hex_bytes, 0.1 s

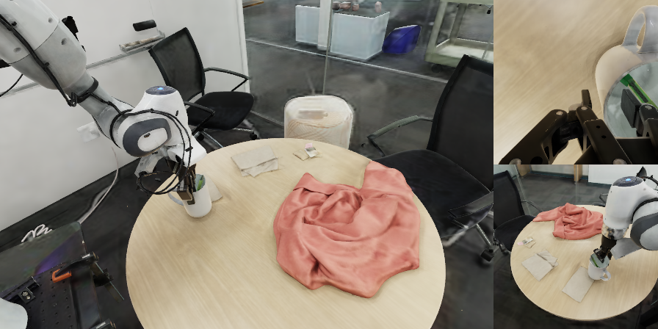R -221 617 649, 0 100 0, 2 0 100, 37. Camera 722, -5 62 79, 100 9 0

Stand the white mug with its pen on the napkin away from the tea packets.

800800800800800800FFA
